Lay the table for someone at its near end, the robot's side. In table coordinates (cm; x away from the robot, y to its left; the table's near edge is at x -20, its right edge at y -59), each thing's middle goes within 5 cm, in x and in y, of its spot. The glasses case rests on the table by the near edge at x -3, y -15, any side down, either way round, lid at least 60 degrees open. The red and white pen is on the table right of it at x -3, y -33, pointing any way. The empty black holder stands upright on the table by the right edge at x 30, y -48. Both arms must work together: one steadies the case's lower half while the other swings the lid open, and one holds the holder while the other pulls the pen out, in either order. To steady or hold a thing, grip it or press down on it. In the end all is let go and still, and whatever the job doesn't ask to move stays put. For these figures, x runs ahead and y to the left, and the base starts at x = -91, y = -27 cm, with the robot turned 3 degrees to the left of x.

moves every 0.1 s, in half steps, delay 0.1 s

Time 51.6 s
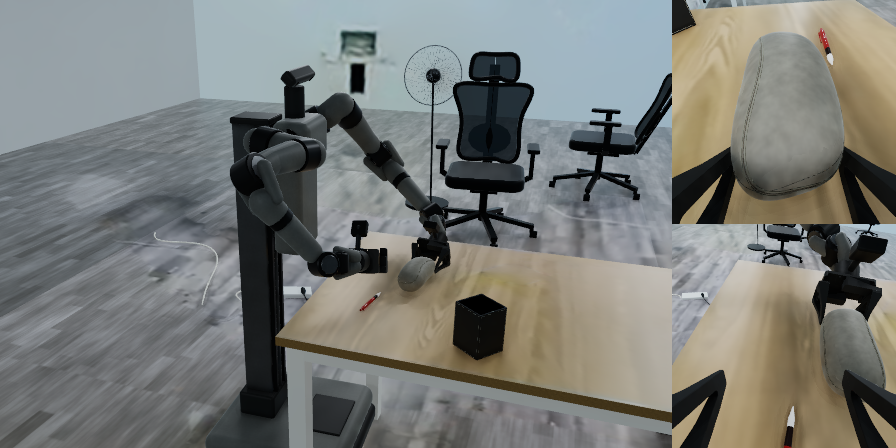C520 R525673668534533588594487468088e451596614 L564692697458540419412502547074e534624790

R512522526 L431490556499486502490
R514522525 L432486553496484501490
R514520525 L435490548498486501490
R513520523 L436494546498488501490
R513522521 L459504529498492499490e473492529
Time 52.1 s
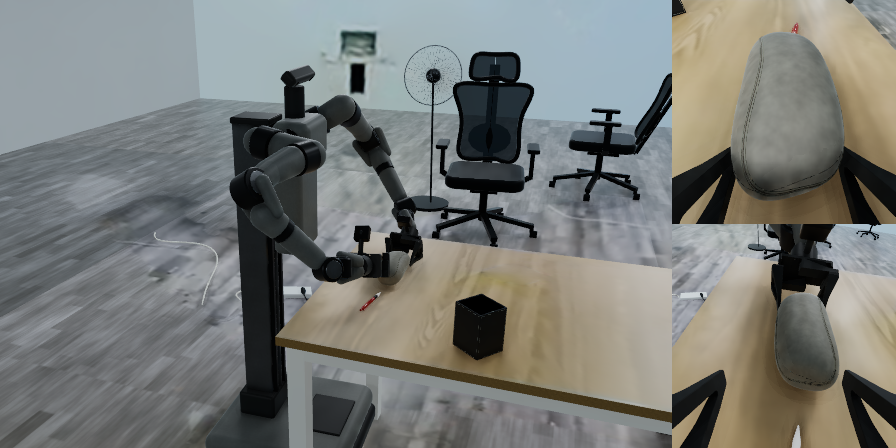C520 R527679675534533588594487469088e450605615 L547693710469541414406500535074e526615805

R515524521 L477514515e483510513
R511518516 L492514502
R509512510 L494508495
R507506502 L496506495
R506502498 L494504495
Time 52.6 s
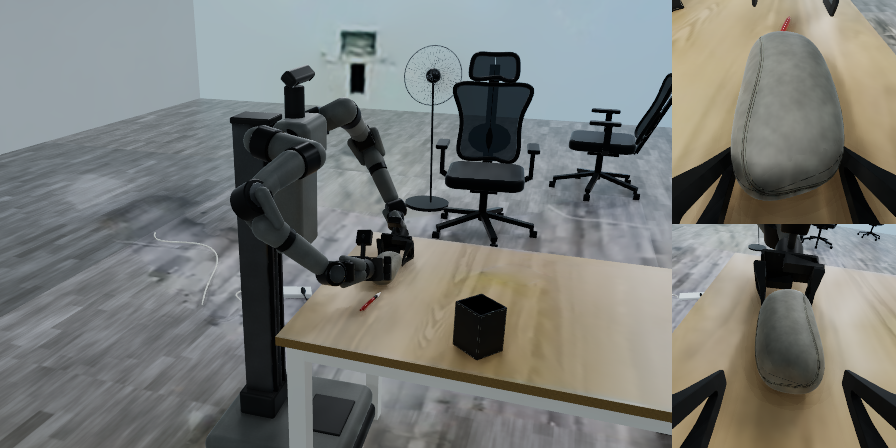C520 R529683679534532588594487469088e450612616 L543696714471540413405502532074e522615809

R505500496 L495504497
R505500496 L495504497
R505500496 L497504497
R503498497 L497504497
L495504497
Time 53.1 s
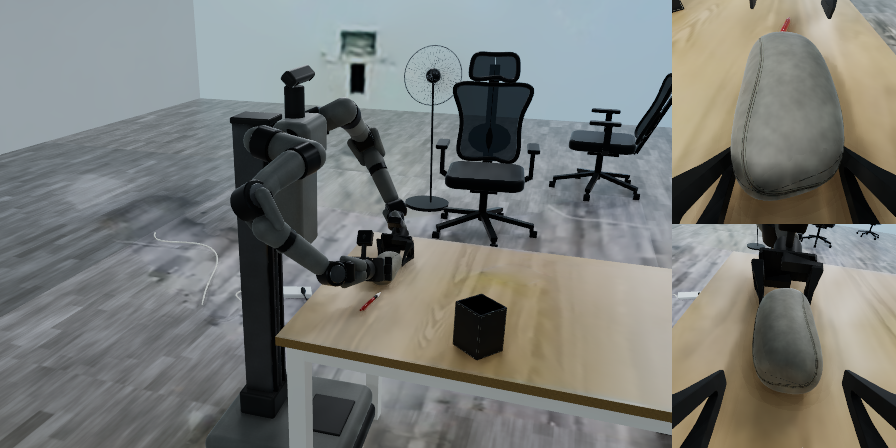C520 R530683679534533588594487468088e450612617 L543696714471539413405502532074e522616808

L495504497
L497504497
L497504497
L495504497
L495504497
L495504497
R505502509 L497504497
R509506516500498500500 L497504497
R514512533502494499500 L495504497
R517518545502492499500 L495504497
R516518547502492499500 L497504497
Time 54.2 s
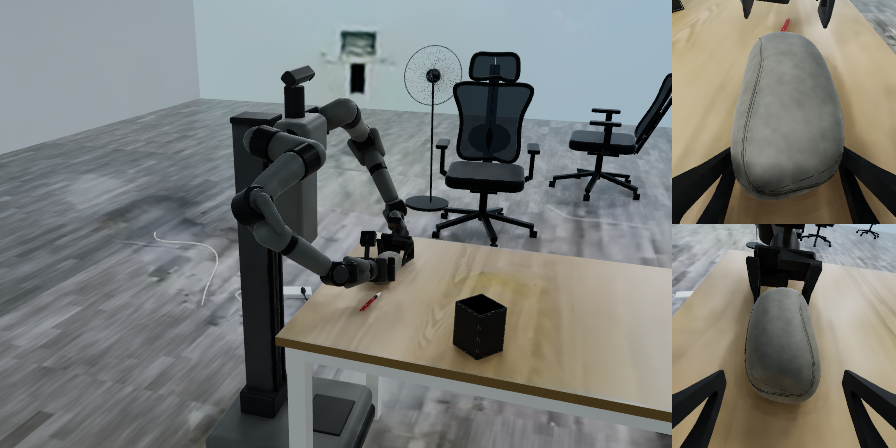C520 R532685683534533588594487469088e450617618 L543696714471539413405502532074e522616808

R515514544500494500500 L497504497
R509510537 L495504497
R506506536 L495504497
R503502530 L497504497
R501498525 L497504497
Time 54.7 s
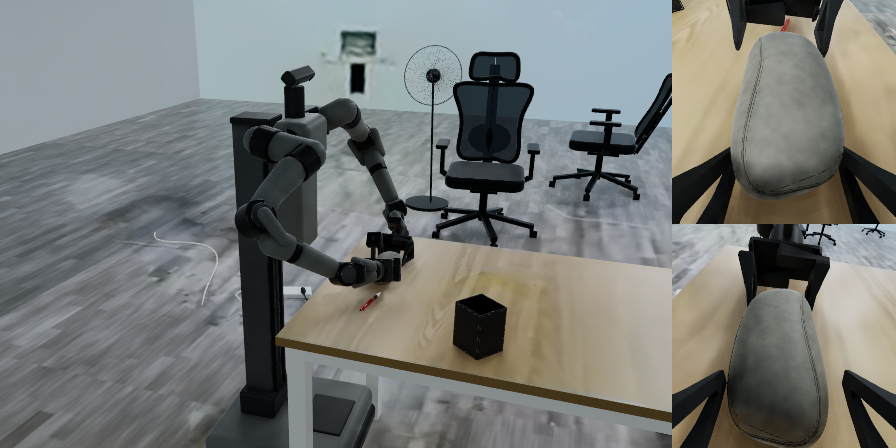C520 R536689691532534588595487471088e451625621 L543696714471539413405502532074e522616808

R498496515502496499492 L495504497
R497496511502496499492 L495504497
R496498507502498499484 L497504497
R498496507502498499484 L497504497
R502494506502500499484 L495504497
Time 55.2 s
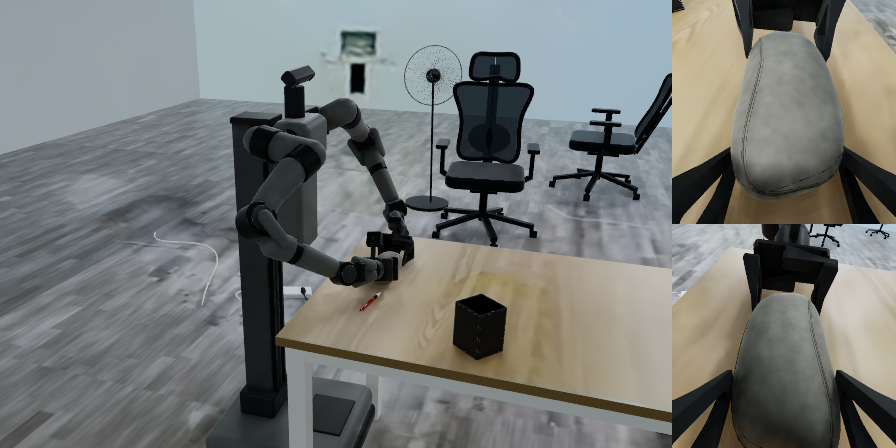C520 R536690693530534589595488472076e451627622 L543696714471539413405502532074e522616808

R502494506502500499484 L495504497
R501496504502500499492 L497504497
R501496504500500500492 L497504497
R501496504500500500492 L495504497
R501496504 L495504497
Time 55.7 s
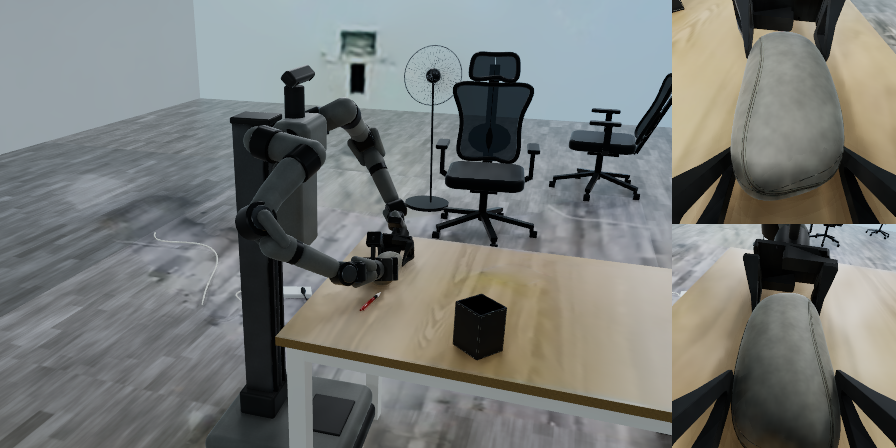C520 R536690693531533589595488472075e451627622 L543696714471539413405502532074e522616808

R499498504 L497504497
R499498504 L497504497
R499498504 L495504497
R501496504 L495504497
R501496504 L497504497
R499498504 L497504497
R499498504 L495504497
R499496504 L495504497
R501496504 L495504497
R501496504 L497504497
R499498504 L497504497
R499496504502500508490 L495504497
R501492504506500513490 L495504497
R503488503510500528490 L497504497
R505484503511500538490 L497504497
R504482501511500543490 L495504497
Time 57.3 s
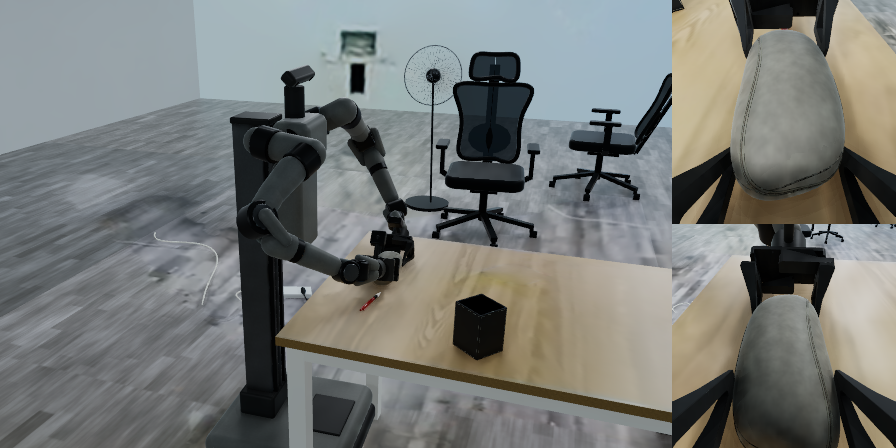C520 R536688693527533590596501471074e453626621 L543696714471540413405502532074e522616808

R506484500512500542490 L494504495
R508484500514500542490 L494502495
R510482499514500542490 L497502497
R511484501514500542490 L497502497
R511486501514500540490 L497502497
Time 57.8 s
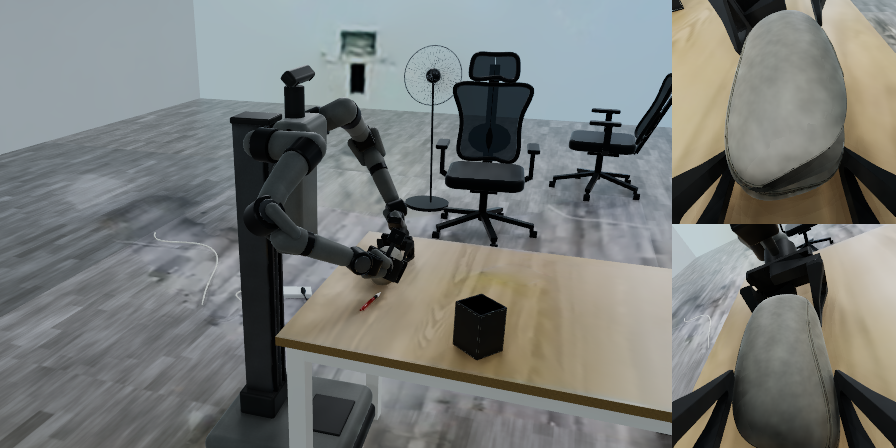C520 R538685692514532594588539473074e457623620 L543696714471540413405502532074e522616808

R513486500514502540490 L496502495
R514486498512502542490 L496502495
R516488497512500542490 L496502495
R516492497514500540490 L497502497
R516492497514500540490 L497502497
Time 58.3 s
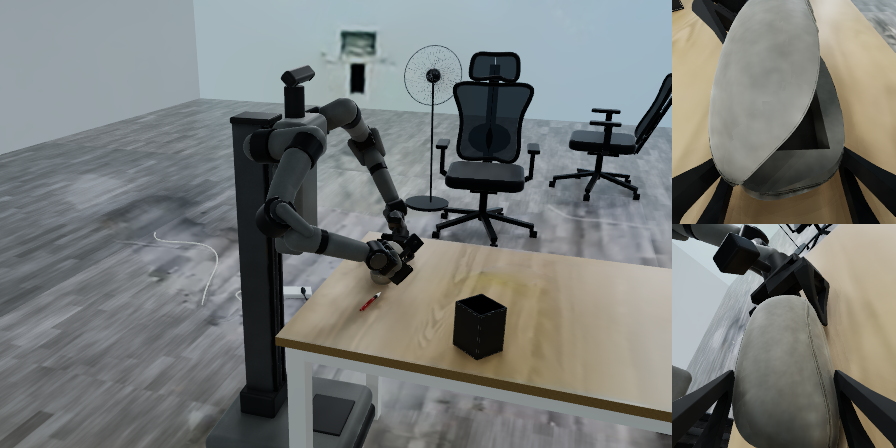C520 R541682692505525597567571479074e465624621 L543696714471540413405502532074e522616808

R516494497512502540490 L496502495
R512496499509500531490 L496502495
R510496499506500521490 L497502497
R506498500503502510490 L496502495
L496502495
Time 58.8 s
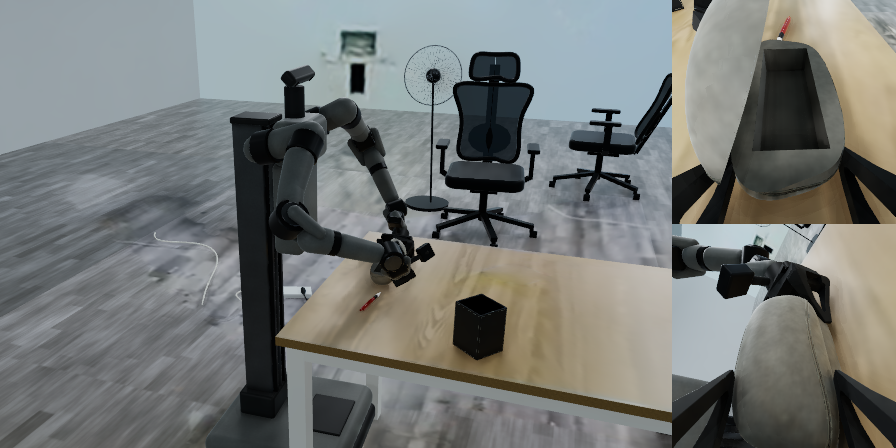C520 R544681691499518598546588485074e472627623 L543696714471540413405502532074e522616808

L496502495
L497502497
L497502497
L496502495
L496502495
L496502495
L496502495
L496502495
L496502495
L496502495
L496502495
R500500500500500500517 L496502495
R501500502500500500517 L496502495
R500500500502502499512 L497502497
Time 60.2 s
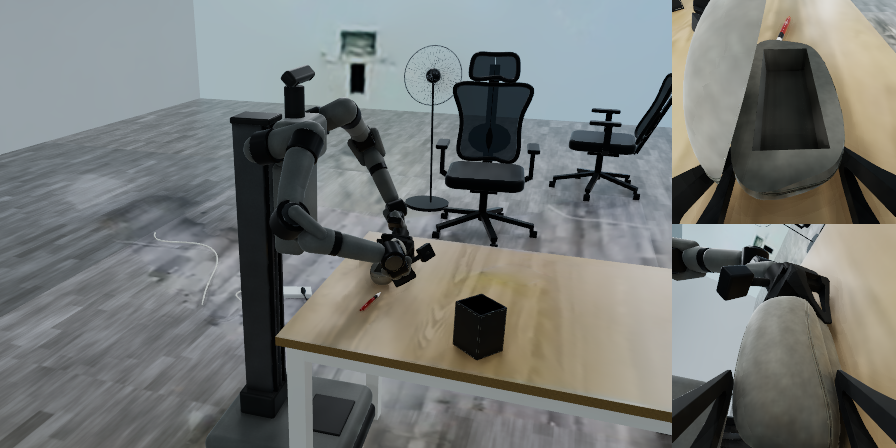C520 R544681691499517598545588485082e472627624 L543696714471540413405502532074e522616808

R500502494 L497502497
R498500494 L497502497
L497502497
L497502497
L497502497
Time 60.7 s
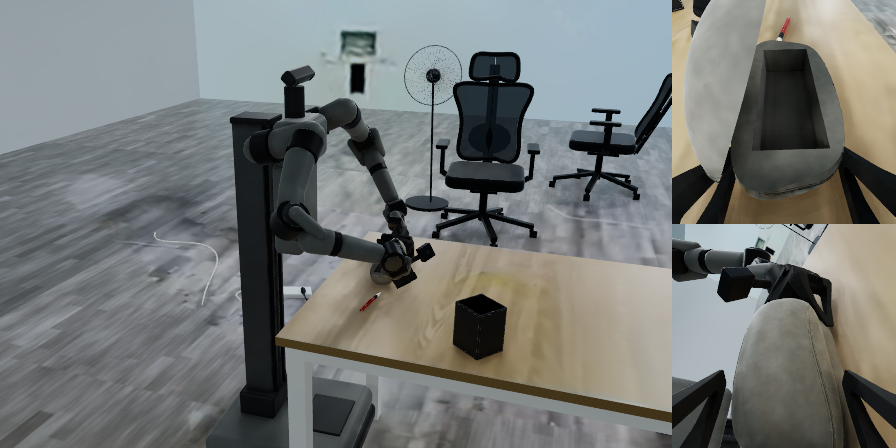C520 R544681692499517599545588485088e472627624 L543696714471540413405502532074e522616808

R495498485 L497502497
R491500469 L497502497
R484500446 L497502497501500502517
R482500432 L497502497501500502517
R479498429496498499500 L497500497501500502512
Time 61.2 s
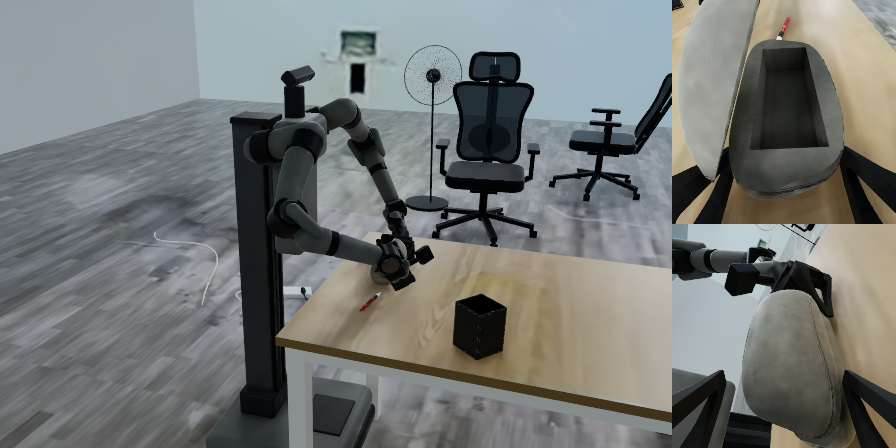C520 R542681685500516599545588486088e470624622 L543697714471540413405501532082e522616808

R478494433496498495500 L502496499
R474468447490500474500 L508490521
R470448455485500456500 L514486540
R466436464484498453500 L524476560
R467440460484500453500 L529468571
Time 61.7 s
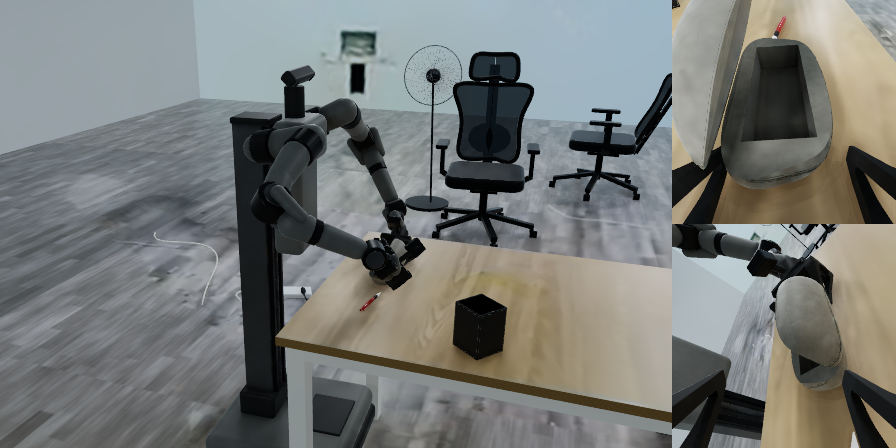C520 R536673672504522598564575481088e461612616 L542696718470539413406500533088e522614809

R473454471488500466500 L531434564
R479470477489500478500 L529410556
R489486493495500489500 L522416537
R497492503 L513442530
L503472516
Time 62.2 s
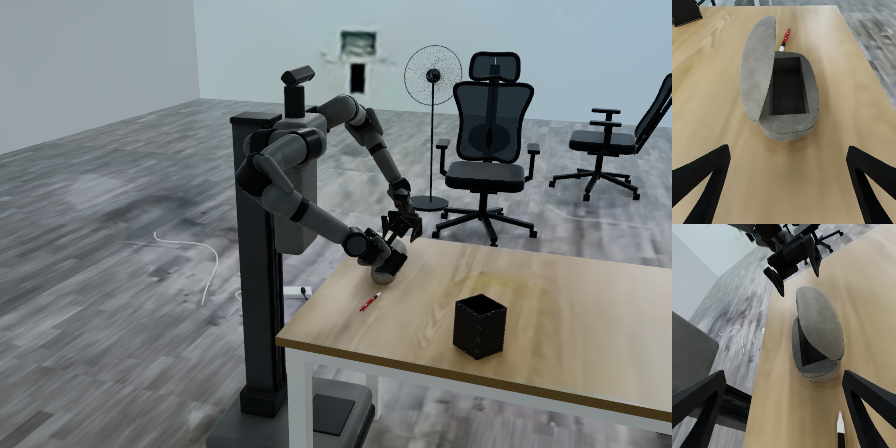C520 R532664666509528595579556476088e455595614 L549682732471541413405501532088e519600815

R499498504 L499484502
R499500504 L499490498
R499500504 L499490498
L502492499
L502492499
L502494499
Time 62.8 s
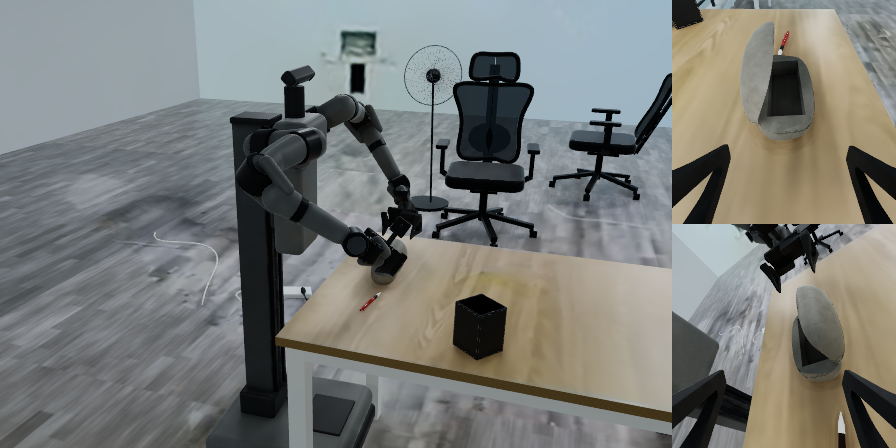C520 R532664666509528595579556476088e454595614 L549680732471540413405500532088e518597815

L500496500
hold
hold
hold
hold
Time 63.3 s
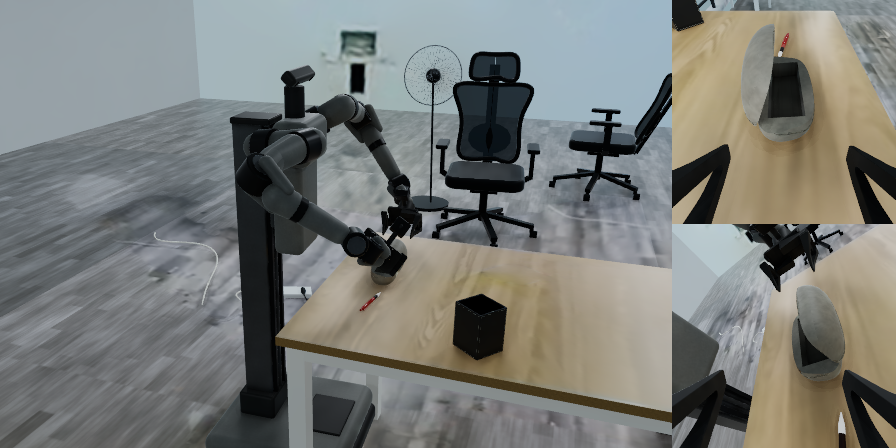C520 R532664666509528595579556476088e454595614 L549679733471540413405501532088e518597815

hold
hold
hold
hold
hold
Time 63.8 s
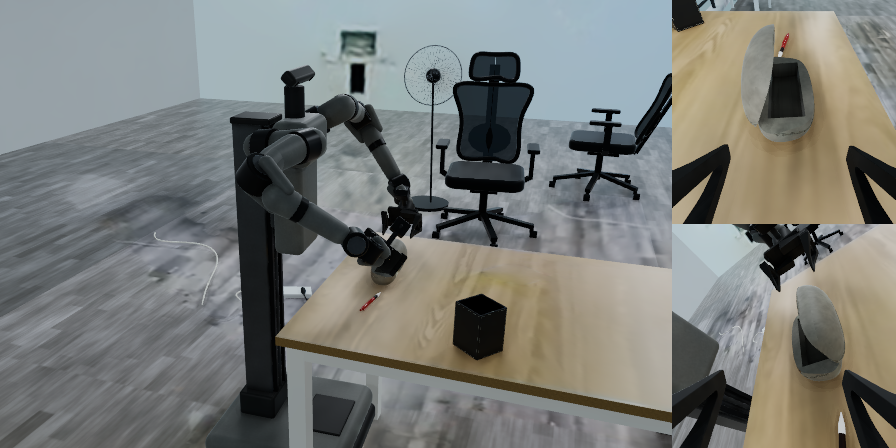C520 R532664666509528595579556476088e454595614 L549679732471540413405501532088e518597815

hold
hold
hold
hold
hold
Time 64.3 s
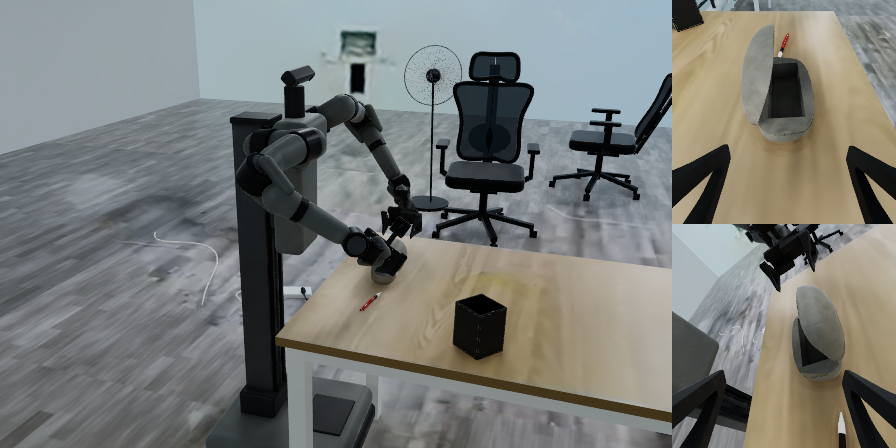C520 R532664666509528595579556476088e454595614 L549679732471540413405501532088e518597815

done
